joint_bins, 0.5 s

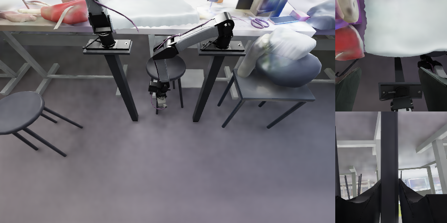R joints 91 206 108 23 28 -107, 108 63 286, 47 22 -85, -26 96 11, 23. L joints 10 85 109 -86 5 11, 276 322 1042, 48 0 -88, -3 -100 -1, 87. Camera -660 -14 1171, 54 0 -84, 1 -100 1

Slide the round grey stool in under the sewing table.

117 132 139 126 128 122 0 128 128 128 128 128 128 255
